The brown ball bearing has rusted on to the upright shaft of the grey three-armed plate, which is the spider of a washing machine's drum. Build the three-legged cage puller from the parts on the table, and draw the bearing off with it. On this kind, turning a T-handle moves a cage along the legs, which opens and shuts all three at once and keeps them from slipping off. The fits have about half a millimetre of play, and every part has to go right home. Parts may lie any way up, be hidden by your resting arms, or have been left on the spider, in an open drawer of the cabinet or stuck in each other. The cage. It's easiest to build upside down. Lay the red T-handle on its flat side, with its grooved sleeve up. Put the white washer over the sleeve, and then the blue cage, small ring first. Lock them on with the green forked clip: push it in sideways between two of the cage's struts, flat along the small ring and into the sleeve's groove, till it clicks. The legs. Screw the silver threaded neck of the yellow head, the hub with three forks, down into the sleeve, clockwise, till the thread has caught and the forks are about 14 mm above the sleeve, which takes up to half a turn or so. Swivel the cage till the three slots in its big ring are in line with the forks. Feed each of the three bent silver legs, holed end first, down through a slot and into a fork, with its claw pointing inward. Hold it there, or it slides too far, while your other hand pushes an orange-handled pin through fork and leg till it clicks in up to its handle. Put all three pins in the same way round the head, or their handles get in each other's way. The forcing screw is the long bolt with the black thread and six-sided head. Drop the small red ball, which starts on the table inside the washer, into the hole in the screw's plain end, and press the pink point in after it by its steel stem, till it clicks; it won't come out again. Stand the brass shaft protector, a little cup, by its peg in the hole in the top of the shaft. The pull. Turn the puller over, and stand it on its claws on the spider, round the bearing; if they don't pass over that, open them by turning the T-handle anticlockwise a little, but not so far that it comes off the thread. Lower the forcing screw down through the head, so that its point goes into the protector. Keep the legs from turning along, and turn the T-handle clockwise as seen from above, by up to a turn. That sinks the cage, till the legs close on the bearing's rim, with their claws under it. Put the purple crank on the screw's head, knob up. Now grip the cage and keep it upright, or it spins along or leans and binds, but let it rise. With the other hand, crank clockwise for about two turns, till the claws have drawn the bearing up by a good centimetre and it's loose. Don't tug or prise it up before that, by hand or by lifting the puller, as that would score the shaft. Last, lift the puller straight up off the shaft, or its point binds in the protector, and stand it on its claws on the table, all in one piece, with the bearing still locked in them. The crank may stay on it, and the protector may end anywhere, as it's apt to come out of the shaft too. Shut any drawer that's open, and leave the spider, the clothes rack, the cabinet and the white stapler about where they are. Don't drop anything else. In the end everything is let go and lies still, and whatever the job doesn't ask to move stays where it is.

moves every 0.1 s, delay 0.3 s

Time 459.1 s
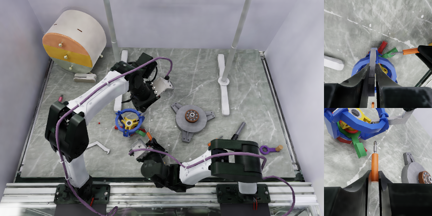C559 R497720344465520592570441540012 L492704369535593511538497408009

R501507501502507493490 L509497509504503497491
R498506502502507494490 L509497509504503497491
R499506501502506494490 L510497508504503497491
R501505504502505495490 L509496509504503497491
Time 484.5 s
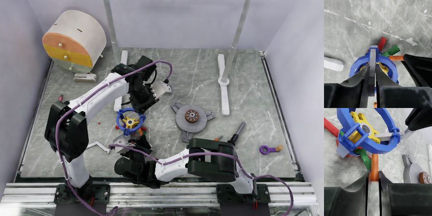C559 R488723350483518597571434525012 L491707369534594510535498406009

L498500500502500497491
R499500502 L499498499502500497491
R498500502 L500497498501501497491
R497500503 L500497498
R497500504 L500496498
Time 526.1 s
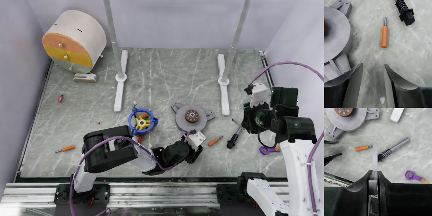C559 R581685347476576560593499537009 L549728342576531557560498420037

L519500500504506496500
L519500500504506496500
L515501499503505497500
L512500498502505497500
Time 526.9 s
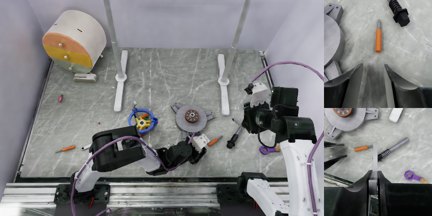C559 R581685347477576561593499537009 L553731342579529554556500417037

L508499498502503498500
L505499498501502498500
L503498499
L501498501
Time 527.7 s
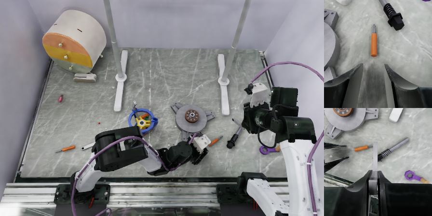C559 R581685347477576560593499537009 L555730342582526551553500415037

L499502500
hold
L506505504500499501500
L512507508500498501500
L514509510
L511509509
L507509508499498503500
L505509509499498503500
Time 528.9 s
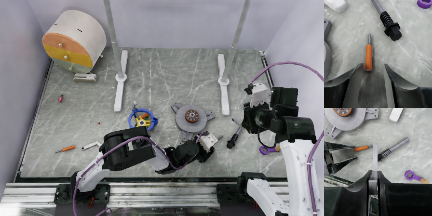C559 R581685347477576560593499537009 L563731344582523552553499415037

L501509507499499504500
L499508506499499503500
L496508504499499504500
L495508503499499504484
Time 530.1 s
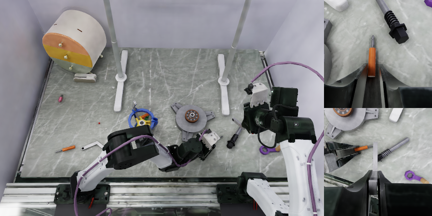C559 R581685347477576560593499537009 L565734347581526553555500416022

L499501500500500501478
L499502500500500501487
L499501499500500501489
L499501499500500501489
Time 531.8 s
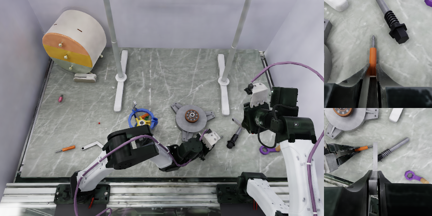C559 R581685347477576560593499537009 L565734347581527553555500416011

R467503507500486495491 L472470495500485489490
R465504510500486494491 L467476493499482487490
R467503513501488493491 L468473492500480484490
R472501513502490494491 L472468495500481482490
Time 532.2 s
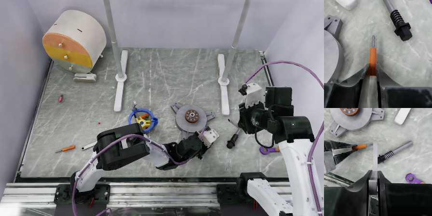C559 R576685347472577558589497546009 L558730347576532557559503419011

R467498514503488494491 L472463496501479480490
R465495516504487494491 L470462497501477478490
R469492515505488495491 L472465497500479480490
R463490516506486496491 L469469496500479480490
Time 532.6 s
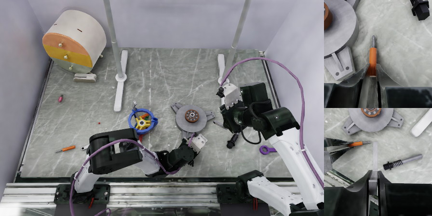C559 R564689348468581549579494562009 L546732343566534567570503429011

R463492517506485495491 L466470496500477480490
R467490515506486495491 L468474496500479482490
R462490516506484495491 L465476495499478482490
R461492516506483495491 L461479495499477482490
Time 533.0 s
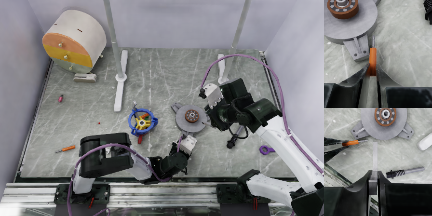C559 R553692351466584542567490574009 L534728341555528579582498443011

R465492514506485495491 L462484495499479485490
R462493514505483495491 L459486494499478486490
R461493514505482494491 L456488493499477487490
R465492514505484495491 L459490494499479488490
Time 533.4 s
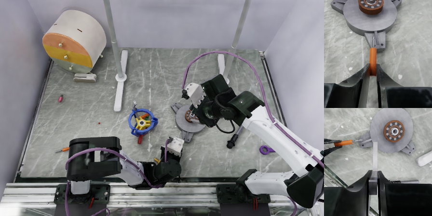C559 R543692353464586537554487583009 L526724339544524586590491456011

R463495512504482494491 L455491493499478489490
R465496510504482494491 L453495494499477490490
R466494510504483495491 L454496494500479491490
R470498506503485495491 L460492498501480491490
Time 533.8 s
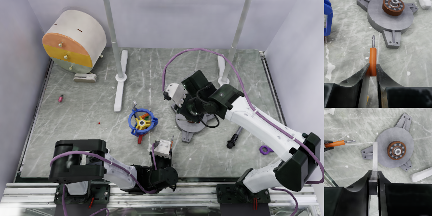C559 R531693356463587532539483591009 L516722336531523592594483472011

R477501503502488496491 L464491503502483491490
R482501502501491496491 L468490505503485492490
R484501502501493497491 L473489506504488493490
R488498502501495498491 L482487505505490493490
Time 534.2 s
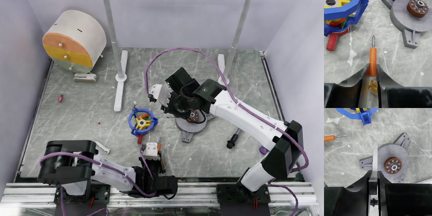C559 R520694359462588528524480595009 L505723334516527595597478490011

R492498500501496498491 L490486508506493493490
R493497500502497499491 L495487511506496494490
R493498500 L498488513506497495490
R493499500 L498489515506498495490
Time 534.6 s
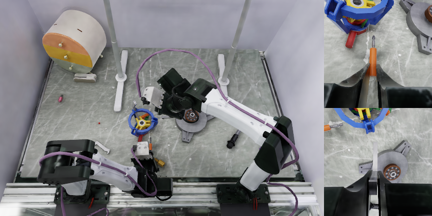C559 R516696360463589526518479596009 L497723334507528596597476500011

R492500501 L500489515506498495490
R493500502 L500490512506499496490
R494500502 L502490509505499496490
R496499502 L502490506505499496490
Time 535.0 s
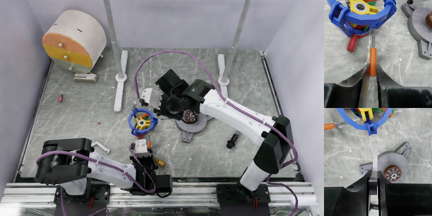C559 R515697359463589525516479597009 L496722336505528596597475502011

R497498502 L501491505505499496490
R497498502 L499492504505498496490
R497498502 L498492504504498496490
R497498502 L498492504504498496490
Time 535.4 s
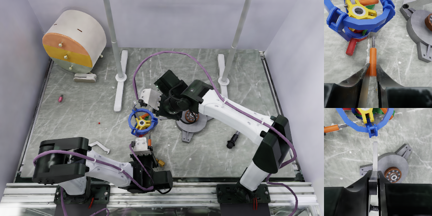C559 R514697359462589525515479597009 L497722338506527596597475501011

R498498502 L499493503503498497490
R498496502 L499496502503499498490
R498495502
R499496501
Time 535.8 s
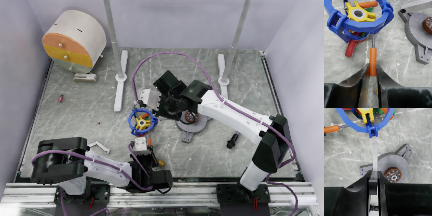C559 R514698359463590525515479597009 L497721339506525597596472501011

hold
L500502500
L500502499
L499502499
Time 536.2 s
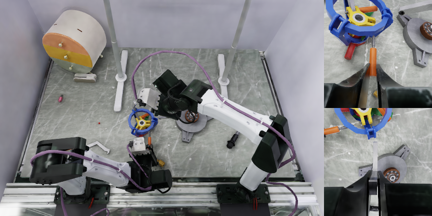C559 R513697360463589526515478596009 L497720339506522597595470501011

L499502499
L499502499
hold
hold
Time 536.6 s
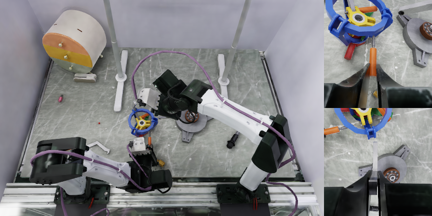C559 R513697360463589526515478596009 L497720339506522597595470501011

hold
R498503499
R496504499
R496505499
R495507500
R494509501
R495509501
R496510500
R497509500
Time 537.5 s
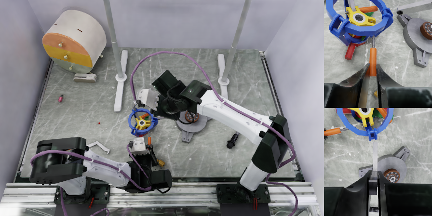C559 R512696359462589526514477596009 L496720339506522597596470501011

R498508500
R499508501
R500508500498502499491
R500508500498502499491
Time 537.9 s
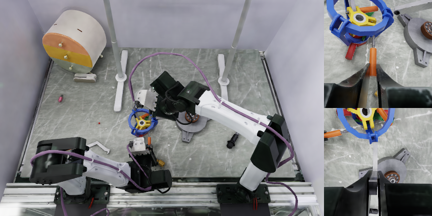C559 R511697359461588526513477596009 L496720339506522597596471501011

R500507500
R501505500
R501502500
hold
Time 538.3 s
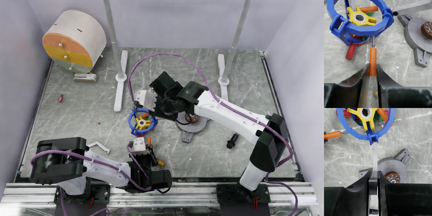C559 R510698359462589526514477596009 L496720339506522597596471501011

hold
hold
R501502500499501501491
R500503500499501502491
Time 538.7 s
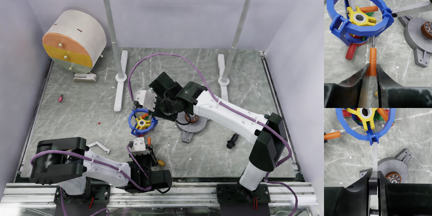C559 R510699359462589526515478596009 L496720339506522597596471501011

R500503499
R499500497499500502491
R498498499497498502491
R498498500495496502491
R498498501494494502491
R498498502492493502491
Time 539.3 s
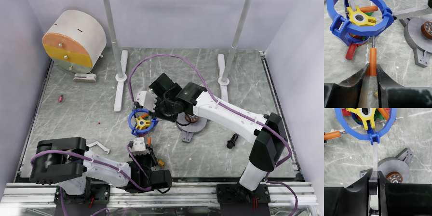C559 R511700359463589526516478596009 L496720339506522597596471501011

R497498502492492501491
R497498502491491501491
R496499501491491501491
R497499501491490501491
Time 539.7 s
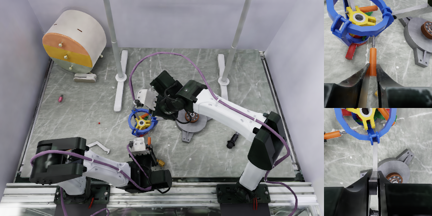C559 R511700360462590522514482597009 L496720339506522597596471501011

R497499500491490501491
R497499500491490501491
R497500500491490502491
R496501500491490502491
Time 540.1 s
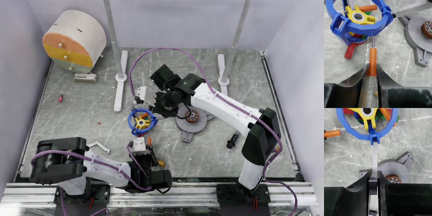C559 R511700362461591515509488599009 L496720339506522597596471501011

R496501499491490502491
R495502499491490502491
R494503498492492502491
R494505496493493502491
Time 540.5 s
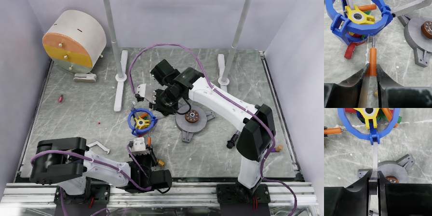C559 R510700364461592507504493600009 L496720339506522597596471501011

R493506495494495501491
R493508494495495501491
R493507494495496501491
R494508494495496501491
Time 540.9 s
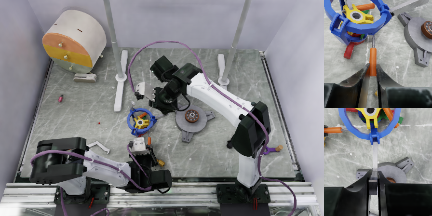C559 R510700365460592503500497600009 L496720339506522597596471501011

R494508495495496501491
R494508495495496501491
R495508495495496501491
R495507495495496501491
R495507495495496501491
R494507495495496501491
R495505496495495501491
R495503497495494500491
R495501498496494499491
R496498498496493499491
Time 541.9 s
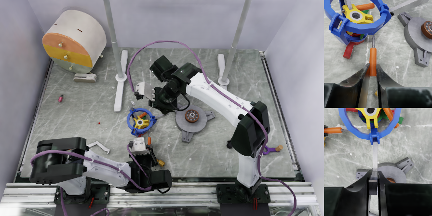C559 R510700365460592502499497600009 L496720339506522597596471501011

R497497498496492499491
R497495499497492499491
R496494497497491500491
R496494496497491501491
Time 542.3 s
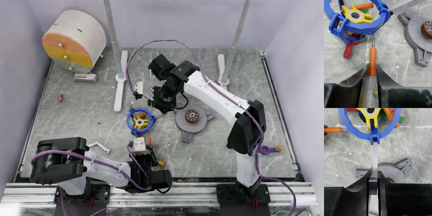C559 R509700366462593501497498600009 L496720339506522597596471501011

R497494495497492502491
R497494495498494502491
R497494495498495502491
R497494495497496502491
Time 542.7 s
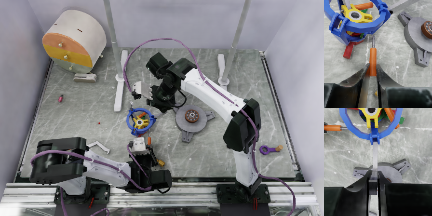C559 R508700367464593498492499600009 L496720339506522597596471501011

R497494495497496502491
R498495495498497502491
R500496495
R502497496
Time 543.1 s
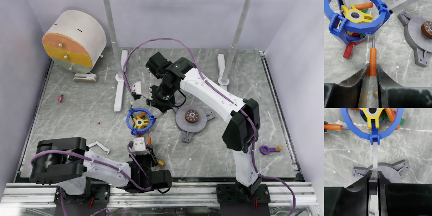C559 R508700367464593497489499599009 L496720339506522597596471501011

R502497497
R502498498
R501498499
R501498500
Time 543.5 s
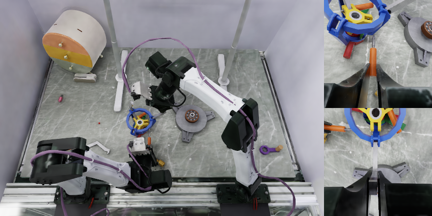C559 R507699366463593494487501599009 L496720339506522597596471501011

R501498500
R501498500
R501498500
R501498500
R501498500
R501498500
R501498500
R501498500
R501498500
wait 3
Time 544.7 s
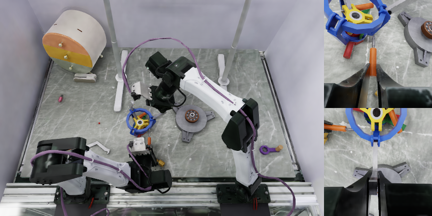C559 R507699365463593494487501599009 L496720339506522597596471501011

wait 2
R500503500
R500504499
R499505499
R497506500
R494506501
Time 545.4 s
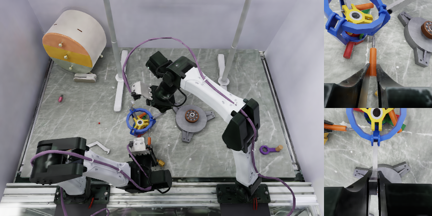C559 R508698365463593494487501599009 L496720339506522597596471501011

R493507502
R491508502
R491509503
R489511503
